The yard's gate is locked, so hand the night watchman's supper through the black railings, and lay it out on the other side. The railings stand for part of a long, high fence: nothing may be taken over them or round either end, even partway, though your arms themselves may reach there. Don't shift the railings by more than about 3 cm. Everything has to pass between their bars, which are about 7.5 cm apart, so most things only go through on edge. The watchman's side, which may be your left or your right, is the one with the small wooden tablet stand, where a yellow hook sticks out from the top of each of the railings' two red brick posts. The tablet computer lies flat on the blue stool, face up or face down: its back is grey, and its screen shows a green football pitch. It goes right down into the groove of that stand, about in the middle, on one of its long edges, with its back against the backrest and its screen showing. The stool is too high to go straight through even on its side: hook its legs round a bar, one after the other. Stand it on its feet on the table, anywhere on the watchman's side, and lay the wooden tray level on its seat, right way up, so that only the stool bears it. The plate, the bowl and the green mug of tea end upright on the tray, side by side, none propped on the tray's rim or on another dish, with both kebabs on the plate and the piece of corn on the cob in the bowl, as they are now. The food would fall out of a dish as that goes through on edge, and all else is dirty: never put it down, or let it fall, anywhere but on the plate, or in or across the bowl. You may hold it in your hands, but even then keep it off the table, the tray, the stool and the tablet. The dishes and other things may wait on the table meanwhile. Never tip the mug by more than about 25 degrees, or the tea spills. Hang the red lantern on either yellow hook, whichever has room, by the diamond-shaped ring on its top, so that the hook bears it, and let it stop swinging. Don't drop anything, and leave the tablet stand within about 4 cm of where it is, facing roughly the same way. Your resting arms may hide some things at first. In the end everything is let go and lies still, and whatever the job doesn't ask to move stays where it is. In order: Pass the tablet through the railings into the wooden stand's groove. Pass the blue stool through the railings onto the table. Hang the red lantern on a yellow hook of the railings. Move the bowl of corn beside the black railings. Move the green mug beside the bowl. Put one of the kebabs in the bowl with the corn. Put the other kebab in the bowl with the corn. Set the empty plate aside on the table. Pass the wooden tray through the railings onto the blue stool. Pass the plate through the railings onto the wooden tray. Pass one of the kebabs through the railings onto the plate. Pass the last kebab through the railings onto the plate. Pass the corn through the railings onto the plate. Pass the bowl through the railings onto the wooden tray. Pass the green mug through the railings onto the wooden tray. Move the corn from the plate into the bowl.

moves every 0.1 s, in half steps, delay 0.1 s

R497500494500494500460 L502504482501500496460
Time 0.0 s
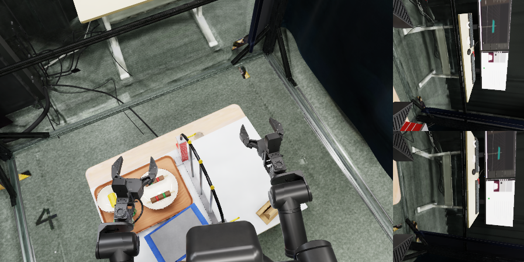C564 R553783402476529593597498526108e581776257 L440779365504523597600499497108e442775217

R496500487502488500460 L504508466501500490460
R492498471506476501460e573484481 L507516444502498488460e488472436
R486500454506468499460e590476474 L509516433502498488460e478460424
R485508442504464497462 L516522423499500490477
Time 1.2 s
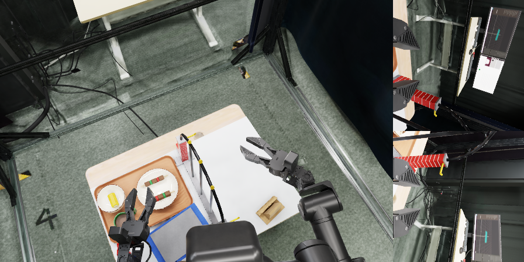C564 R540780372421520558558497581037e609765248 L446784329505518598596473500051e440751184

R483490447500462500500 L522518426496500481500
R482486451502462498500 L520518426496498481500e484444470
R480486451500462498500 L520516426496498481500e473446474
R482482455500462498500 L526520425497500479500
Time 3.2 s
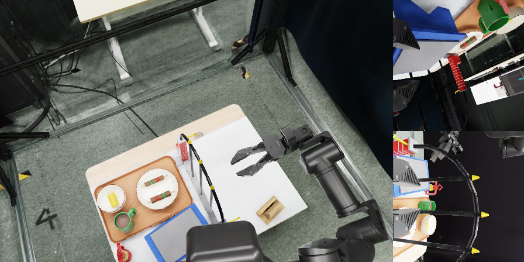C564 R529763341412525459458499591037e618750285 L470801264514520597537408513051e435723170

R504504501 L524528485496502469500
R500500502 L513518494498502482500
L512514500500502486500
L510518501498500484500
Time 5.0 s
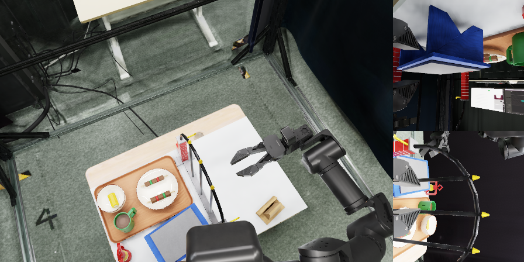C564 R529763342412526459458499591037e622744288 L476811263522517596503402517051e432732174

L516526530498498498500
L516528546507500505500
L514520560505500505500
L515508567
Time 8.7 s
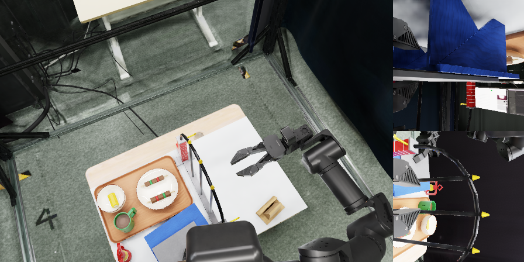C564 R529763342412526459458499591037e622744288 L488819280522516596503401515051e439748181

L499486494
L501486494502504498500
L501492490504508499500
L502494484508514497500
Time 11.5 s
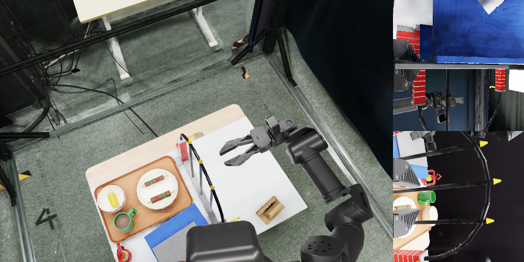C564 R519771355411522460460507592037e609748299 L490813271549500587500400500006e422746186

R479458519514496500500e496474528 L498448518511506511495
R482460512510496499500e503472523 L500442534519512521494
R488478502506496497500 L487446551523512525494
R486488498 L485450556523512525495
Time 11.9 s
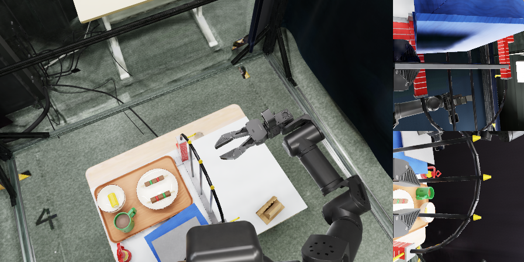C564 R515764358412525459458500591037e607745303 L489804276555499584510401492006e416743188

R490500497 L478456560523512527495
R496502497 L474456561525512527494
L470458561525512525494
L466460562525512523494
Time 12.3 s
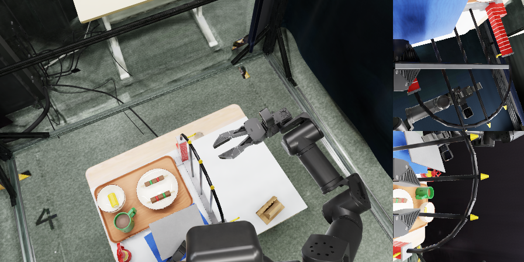C564 R514764358413526459457499590037e607744304 L485797287563498578528407475006e407741194

Re508490503 L464464562525510523494e465492534
Re507488505 L464466560525510525494e470492532
L460468559525510523494
L458468559527510524494
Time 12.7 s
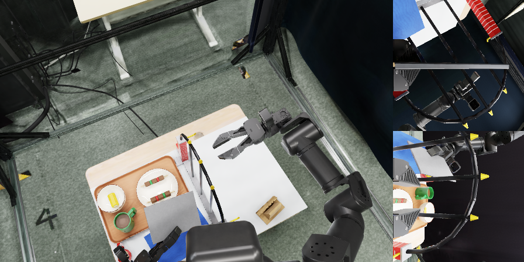C564 R514764358413526459457499590037e608743304 L478791298569497572540419458006e400740201

L458474559529512524494
L458478559529512524494
L458482559529512526495
L458484557531512526494
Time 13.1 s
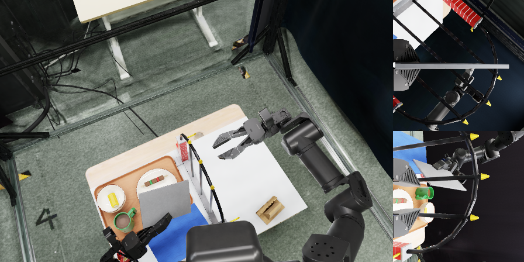C564 R514764358413526459457499590037e608743305 L470786309576496565548436440006e394740210

L460488557531512524494
Re508490503 L462492556529512522495
Re508488503 L467496552529512522495
L469500550529512522495
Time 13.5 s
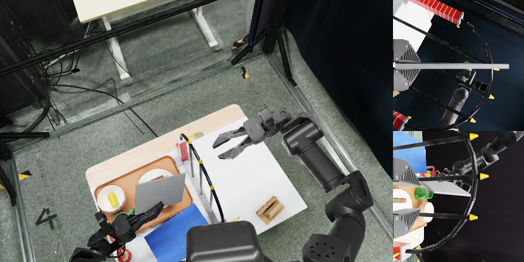C564 R514764358413526459457499590037e608742305 L463785319583497556550459424006e392743218

L476504545528512520494
L482504542524510517494
L490500529515506510494
L493500523515504508494e516526516
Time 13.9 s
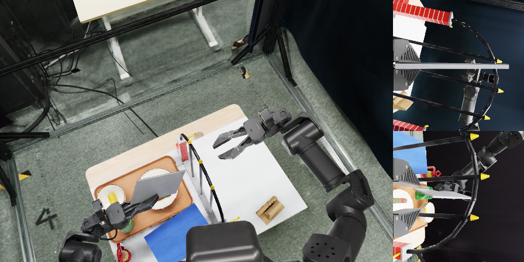C564 R514764358413526459457499590037e609741305 L459786327588500548547479414006e394749226

L497504520515506508494e518528518
L495500524513504508494
L497498520513504508494
L502500514511506506494
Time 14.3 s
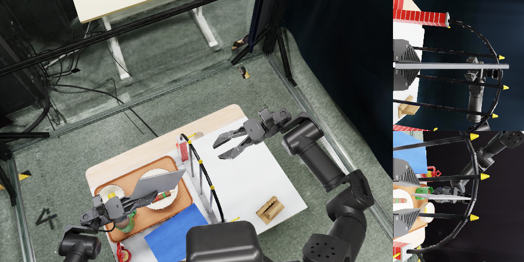C564 R514764358413526459457499590037e609741305 L458788330590502544544490411006e396753230

Re506490503 L504502515509504505495
Re506488503 L504500515509502505494
L507498511508502503494
L507498505
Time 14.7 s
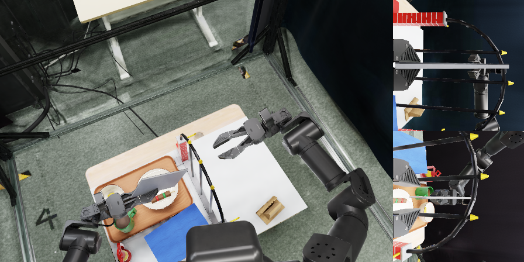C564 R514764358413526459457499590037e609740306 L458789333591504542542498409006e398755233

L504496503
hold
L502496502
L502496502
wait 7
R489502494 L517500508
R475506489 L534502517500502502494
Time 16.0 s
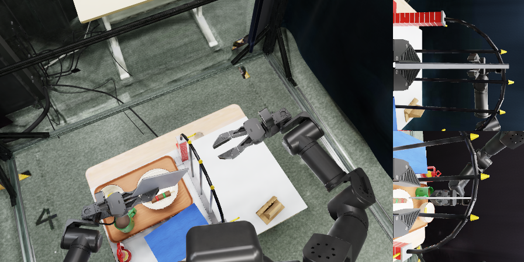C564 R513764358413526459457499590037e609740306 L459788334591503542542499409006e399756234

R470510482 L555500523
R468512482 L563496530
R472510484 L569496529
R476508485 L567496529
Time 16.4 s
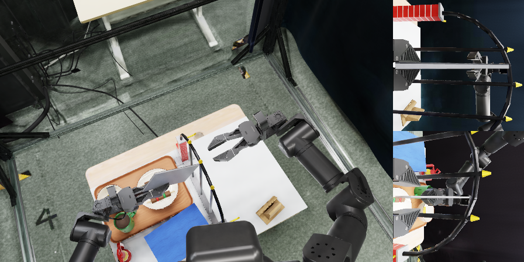C564 R508765356412526459458499591037e609741305 L470789339591504541541499409006e402760237

R481506487 L561496526
R483506488 L557496526
R489504491 L551498525
R493504493 L549498523
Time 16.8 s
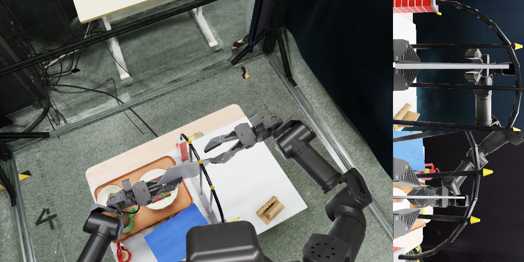C564 R506766354412526459458499591037e608742305 L482789344591504541541499409006e406764242

R497502496 L544498520
R496502497 L538498517
R496502497 L523498511
R496502497 L519498509
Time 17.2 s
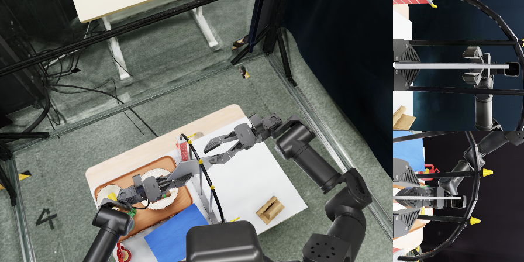C564 R505766354413526459457499590037e608742305 L490789348591504541541499409006e410767245

R497502496 L517502508
R497502496 L517500508e518512504
R498502498 L513502508e516510504
L511500508
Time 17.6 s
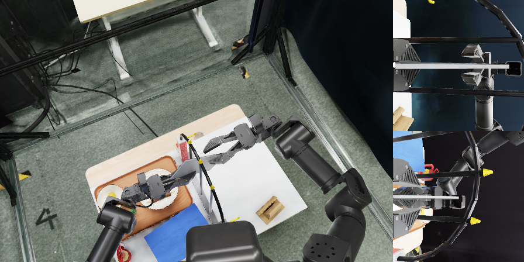C564 R505766354413526459457499590037e608742305 L494788349591504540541499409006e412768247

L511502506
L513500508
L513500508
L507502505
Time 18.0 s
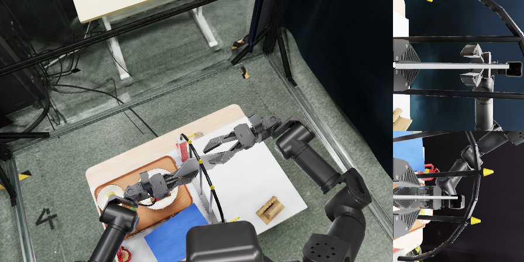C564 R505766354413526459457499590037e608742305 L496788350591504541541499409006e414769247

R498500498500500500464 L502502502
R498500498500500500464
R500500500500500500472
R500500500500500500491
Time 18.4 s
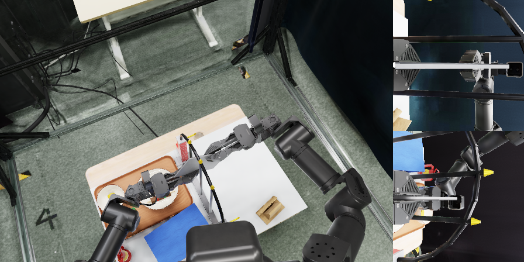C564 R505766354413526459457499590008e608742305 L497788351591504541541499409006e414769248

R500500498500500500495
R500500498500500500495
R500500498500498500495
hold
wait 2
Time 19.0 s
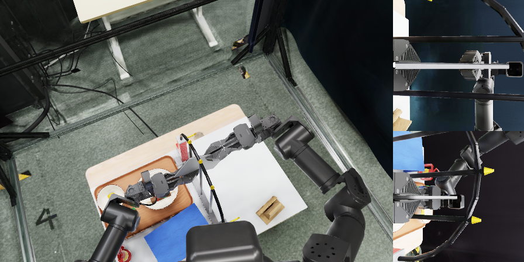C564 R505766354412526459458500591006e607742305 L497789351591504541541499409006e414769248

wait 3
L500500500500500500523
R500500498 L500500498500500498523
L498500500500500500519
R499496504 L498504498498500500507
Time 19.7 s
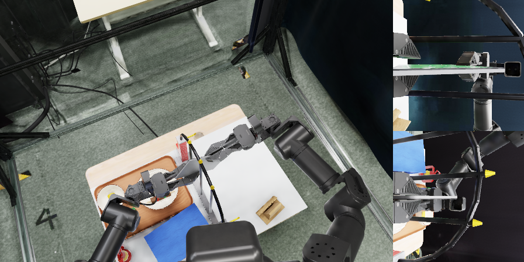C564 R505767353413526458456500590006e607742305 L497788351591503541541500409023e414769248

R517494512 L483504492
R534494519 L466504483
R554496531 L447506475
R564496537 L438506468
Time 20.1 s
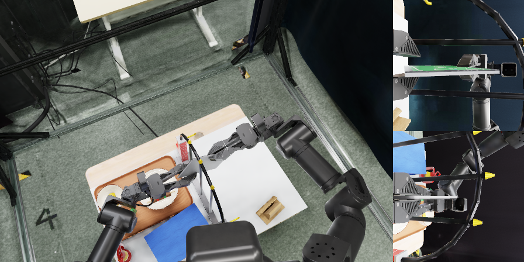C564 R509767354413526457456500590006e608741306 L492787349591503541541499409027e412768246

R569498539 L434506467
R569496539 L434506467
R567496539 L451508461503496508505
R567494539 L466514455506494513505
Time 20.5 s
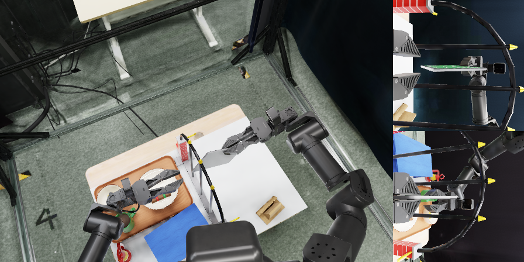C564 R522767360414526457456500590006e609740306 L479787343591503541541500409027e406763240

R564500520508508503495 L486516438510490519500
R562504502513512506495 L493520430511484524500
R563522478515516506495 L499518419511484524500
R557530467519518507495e567496434 L499520419511484524500
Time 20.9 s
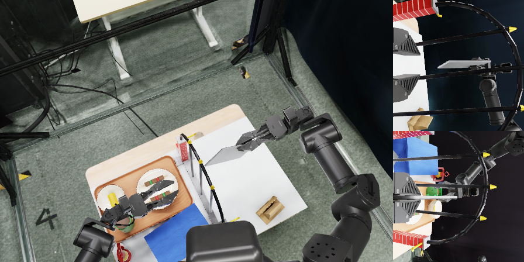C564 R534767363411526464461492592006e613739303 L476789333585512551549515414031e399755228

R550540456520512505495e558494439 L497518419513486522500e488450420
R546546454520510503495 L493516418515486522500e500454419
R538548455518506500495 L486514424517484520500
R540550453518502498495 L486512424520484519500
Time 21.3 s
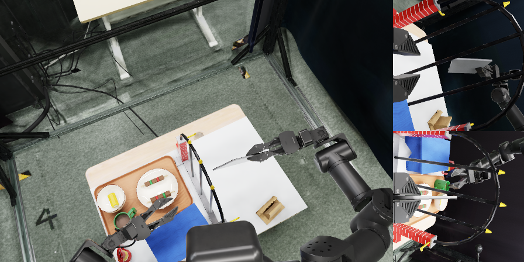C564 R543774355407528475469477592006e623739292 L474792318576519562554534423031e397745212

R538546457517498496495 L482516425520484519500
R540548457515496492495 L477516426520486517500
R540542457514494488495 L473514430524488517500
R540540455512492485495 L469518429526488518500
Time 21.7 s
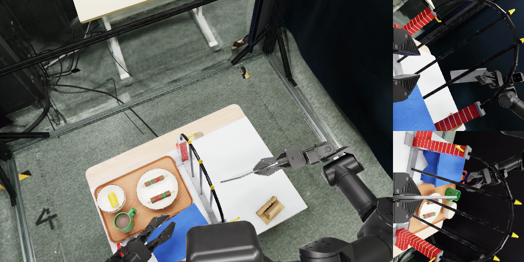C564 R550784345409534476465467588006e627739286 L471793304567516572555554437031e402739198

R542534453510490483495 L464520433526490518500
R543532451508490483495 L462522435526494518500
R543528451508490483495 L460524438530498518500
R543526451507490481495 L457526440532500518500
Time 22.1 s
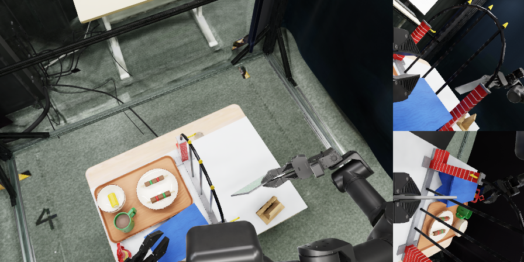C564 R559791335416547473454466582006e631734282 L465795290563508578549573453031e411738189

R540520455504490482495 L456526448532502518500
R540516459504490484495 L458526452530504518500
R535516462504492484495 L459528458530508520500
R533514464504494484495 L463528461530512520500
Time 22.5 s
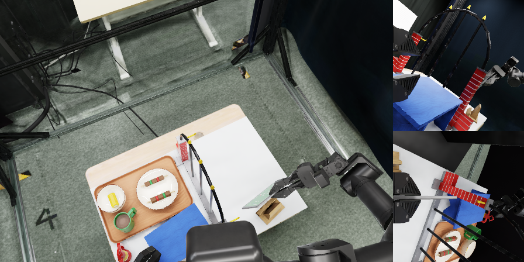C564 R566796326425558468444469577006e636728279 L458800278565498576537588470031e416742188

R530512468504494486495 L468528466527514522500
R528512469502494488495 L474532468523516521500
R523512475501496490495 L481532473519516521500
R521510479501496492495 L489532478516514518500
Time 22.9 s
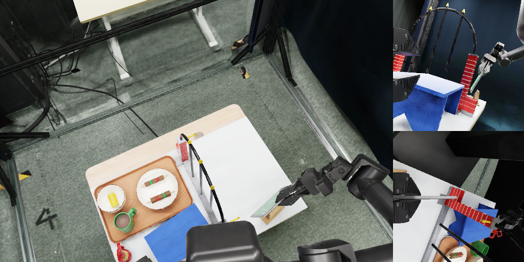C564 R572799320432565467438473574006e638722277 L452806271574495567520597486031e413744190

R514506488 L494520485511510511500
R509506493501498496495 L497518490509508511500
R509508493 L499520490508510513500
R509508493501500496495 L501518490507508511500
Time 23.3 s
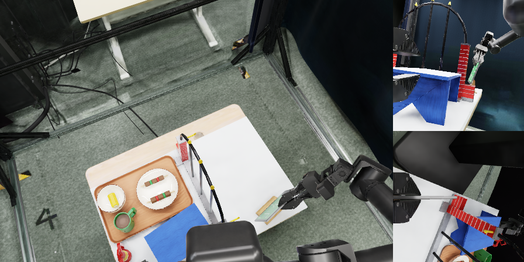C564 R574800317435568465435475572006e639720276 L451811269579497561509599493031e411743192

R507508495 L503516494507508509500
R504508499 L507514495505508509500
R504508501502500498495 L506512497505506507500
R502506500 L508510499503504504500
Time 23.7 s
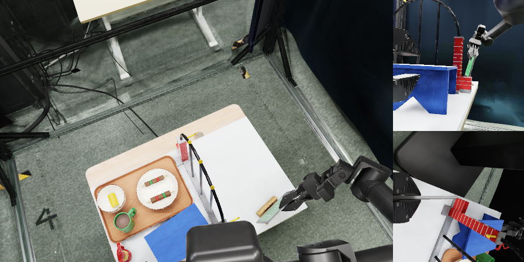C564 R575802316437569465434476572006e639720276 L451814268582500557502600497031e410744193

L512506502503502504500
L508504501
L504502497
L501504494
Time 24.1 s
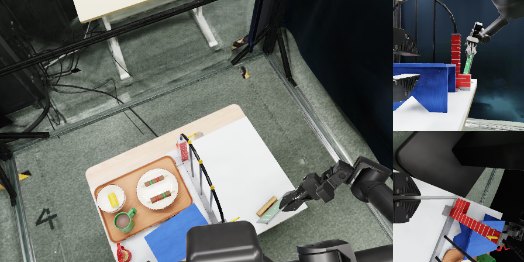C564 R575803316437569465434476571006e639720276 L453814269583500556500600500031e410744193

L501504496
L501502496
L501502496
L501504494
L501504494
L501502496
L501502496
L501502494
L501504494
L501504496
L501502496
L501502496
L501502496
L501502496
L501502496
L501502496
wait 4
R498508502 L511502508
R496516503 L524500515
R494522503 L535496525
